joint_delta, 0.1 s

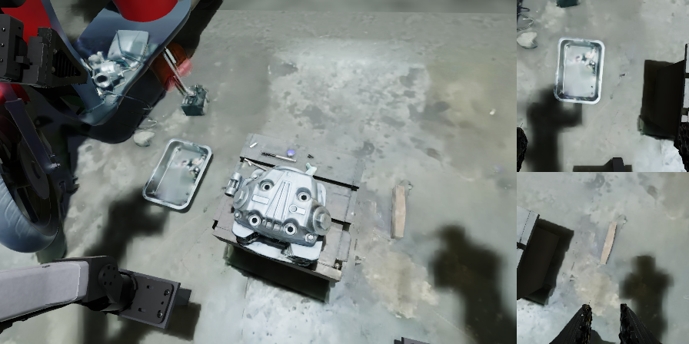R joints -2 78 91 -79 -6 -13, 286 -302 582, 41 9 -91, 21 -98 0, 19. L joints 13 76 99 -85 6 11, 271 359 620, 47 0 -88, 0 -100 0, 94. Camera 56 -19 849, 41 20 -89, 21 -97 -12

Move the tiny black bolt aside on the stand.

R559516466546503466499
